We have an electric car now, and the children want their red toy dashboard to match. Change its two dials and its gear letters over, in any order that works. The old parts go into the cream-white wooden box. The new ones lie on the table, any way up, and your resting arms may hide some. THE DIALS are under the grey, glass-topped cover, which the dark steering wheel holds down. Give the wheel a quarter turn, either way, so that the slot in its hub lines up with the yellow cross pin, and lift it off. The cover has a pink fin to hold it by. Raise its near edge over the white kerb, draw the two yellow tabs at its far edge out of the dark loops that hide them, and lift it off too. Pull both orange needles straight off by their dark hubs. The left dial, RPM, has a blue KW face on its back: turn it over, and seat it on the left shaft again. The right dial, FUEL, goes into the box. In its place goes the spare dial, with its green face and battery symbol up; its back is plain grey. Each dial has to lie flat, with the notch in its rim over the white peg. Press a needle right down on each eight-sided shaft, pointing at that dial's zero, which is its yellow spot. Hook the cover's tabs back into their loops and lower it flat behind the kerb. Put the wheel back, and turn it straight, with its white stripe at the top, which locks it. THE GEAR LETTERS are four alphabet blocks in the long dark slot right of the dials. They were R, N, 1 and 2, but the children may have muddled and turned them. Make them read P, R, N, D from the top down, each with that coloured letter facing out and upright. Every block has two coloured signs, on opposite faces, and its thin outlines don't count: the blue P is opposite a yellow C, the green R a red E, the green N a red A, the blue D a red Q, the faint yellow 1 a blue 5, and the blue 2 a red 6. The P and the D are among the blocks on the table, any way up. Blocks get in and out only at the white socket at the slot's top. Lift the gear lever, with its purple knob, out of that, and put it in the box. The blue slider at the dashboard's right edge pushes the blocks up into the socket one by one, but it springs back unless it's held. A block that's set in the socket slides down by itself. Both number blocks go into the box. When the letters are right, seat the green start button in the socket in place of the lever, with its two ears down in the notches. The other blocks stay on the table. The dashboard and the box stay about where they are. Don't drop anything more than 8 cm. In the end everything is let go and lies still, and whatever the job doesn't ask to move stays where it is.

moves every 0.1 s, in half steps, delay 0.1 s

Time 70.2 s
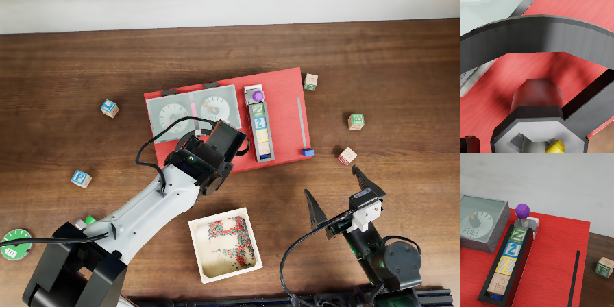C570 R551674302457504590590492543099 L491700321488586549581537454071

hold
hold
hold
hold
hold
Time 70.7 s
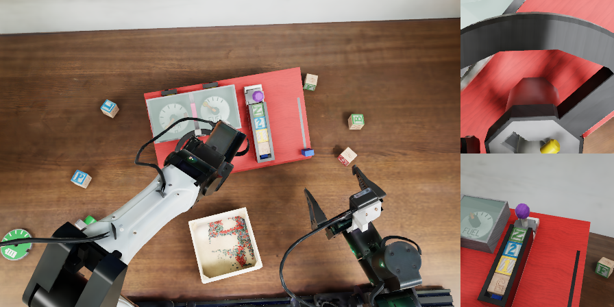C570 R551674302457504590590492543099 L491701321489587548581536454071

L500498500500500500460
L500498500500500500460
L502498499500500500460
L509502494497502499460
L505500496497502499460
